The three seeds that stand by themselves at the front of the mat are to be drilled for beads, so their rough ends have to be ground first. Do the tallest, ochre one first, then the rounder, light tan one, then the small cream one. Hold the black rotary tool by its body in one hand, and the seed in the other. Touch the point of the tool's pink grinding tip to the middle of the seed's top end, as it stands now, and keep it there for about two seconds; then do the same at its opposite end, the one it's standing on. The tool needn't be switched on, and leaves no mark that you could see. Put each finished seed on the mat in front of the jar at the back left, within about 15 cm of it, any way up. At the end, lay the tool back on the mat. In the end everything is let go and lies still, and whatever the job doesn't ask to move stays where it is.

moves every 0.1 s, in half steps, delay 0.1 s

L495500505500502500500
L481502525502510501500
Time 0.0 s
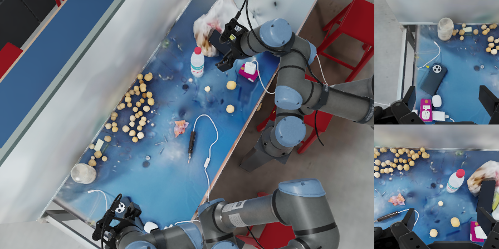C575 R530753382460588524549499587087 L443752236460589523550499587088

L462506555505522503500
L442512590508534506500
L432522628508544506500
L431534665510552508500
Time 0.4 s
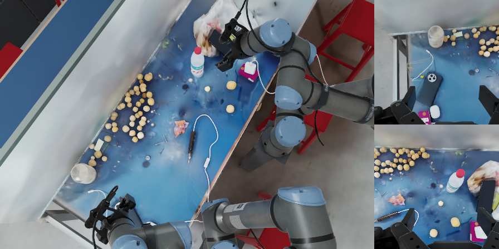C575 R530753382460588524549499587087 L436754247462587532562498578088

L441546706514560507500
L463562744516568508500
L496580779518574506500
L541600801518576506500
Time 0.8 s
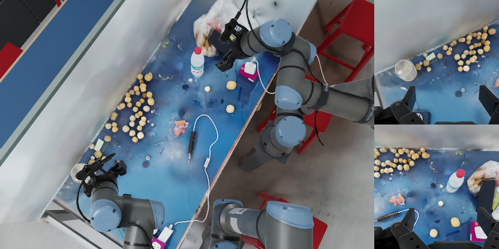C575 R530753382460588524549499587087 L426761279472583549584496554088

L540568698513548503500
L575580704513550503500
L619598726515558503500
L611592701513552501500
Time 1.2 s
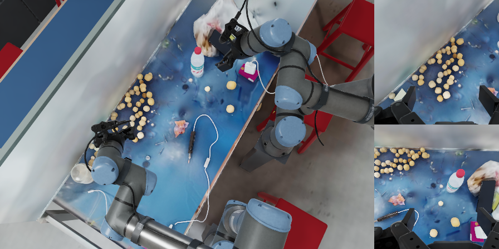C575 R530753382460588524549499587087 L436778327494576565599496514088

L642596686515550501500
L686610687516556500500
L672602666512550499500
L687600635512548499500
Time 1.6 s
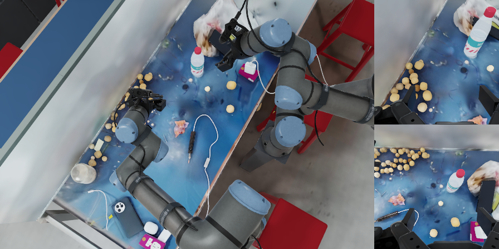C575 R530753382460588524549499587087 L460795361515570569598496483088

L719612621514550497500
L701602607512546497500
L695594574509540496500
L705594557512540497500
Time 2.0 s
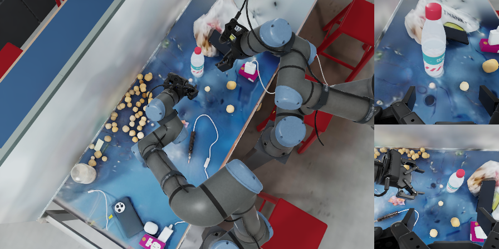C575 R530753382460588524549499587087 L500815384538564566588497452088

L685586548509536496500
L658574525508530498500
L645566514507526496500
L672578512509530496500
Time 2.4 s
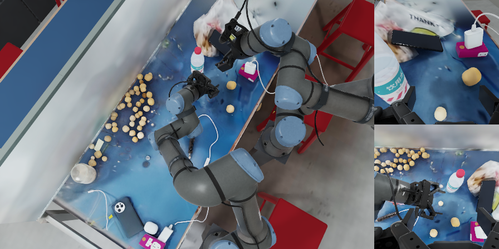C575 R530753382460588524549499587087 L531830392553560560575499434088

L602548504505518497500
L546520501502508500500
L510506500
hold
